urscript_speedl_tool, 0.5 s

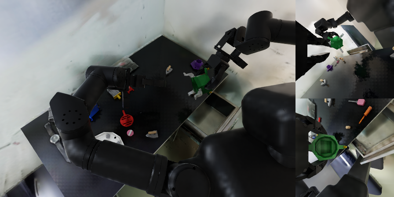R 254 598 478, -47 80 -37, 15 -34 -93, 84. L 76 601 487, 96 26 10, -26 73 63, 23. Camera 767, 1 83 56, 100 -1 0

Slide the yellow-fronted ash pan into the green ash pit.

speedl(in_tool([-0.016, -0.008, 0.016, 0.17, -0.15, 0.41]), a=5) # right
rq_move(140) # right
speedl(in_tool([0.053, 0.023, -0.128, -0.43, -0.08, -0.12]), a=5) # left
rq_move(191) # left
